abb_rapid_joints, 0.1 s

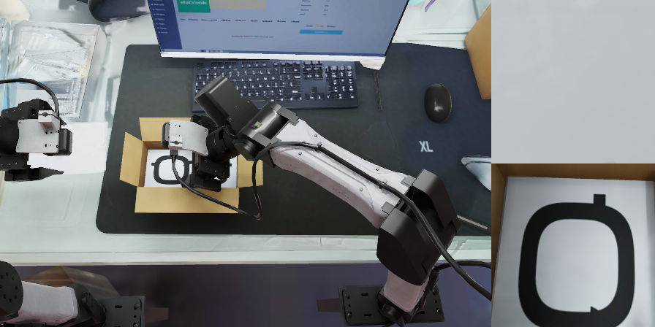R joints 46 110 92 -39 -27 -34, 279 94 150, 1 66 -75, 100 -3 -2, 93. L joints 17 92 93 -88 26 110, 294 323 211, 16 -41 -90, -98 3 -19, 88. Camera 8 -2 865, 35 -2 -94, -5 -100 1
T_ROB_R: MoveAbsJ [46.4,110.2,91.6,-38.7,-26.9,-33.9], vmax, fine, tool0;
T_ROB_R: g_MoveTo 93.2;
T_ROB_L: MoveAbsJ [16.8,92.3,92.6,-87.6,26.2,109.9], vmax, fine, tool0;
T_ROB_L: g_MoveTo 87.9;

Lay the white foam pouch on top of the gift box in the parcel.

T_ROB_R: MoveAbsJ [46.4,110.6,90.9,-38.6,-26.1,-34.5], vmax, fine, tool0;
T_ROB_R: g_MoveTo 94.0;
T_ROB_L: g_MoveTo 77.2;
